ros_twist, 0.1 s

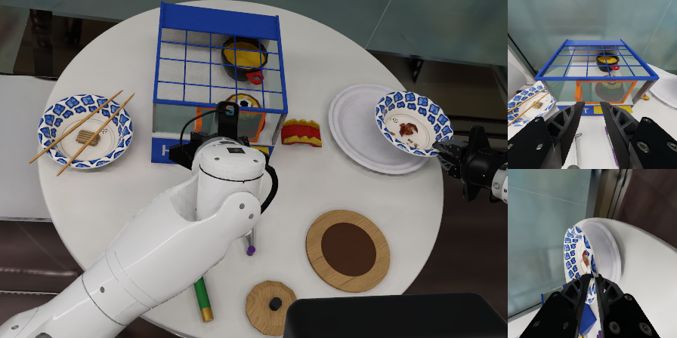R 499 -454 101, 76 24 -61, -59 -14 -79, 3. L 482 12 181, 82 -6 -57, -8 -100 0, 24. Camera 5 141 856, 50 -23 -83, -13 -97 19

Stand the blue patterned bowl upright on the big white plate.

right_twist: {linear: {x: 0.064, y: 0.049, z: 0.014}, angular: {x: -0.09, y: 0.00, z: 0.11}}
right_gripper: {position: 0.000}
left_twist: {linear: {x: 0.000, y: 0.000, z: 0.000}, angular: {x: 0.00, y: 0.00, z: 0.00}}
left_gripper: {position: 0.024}
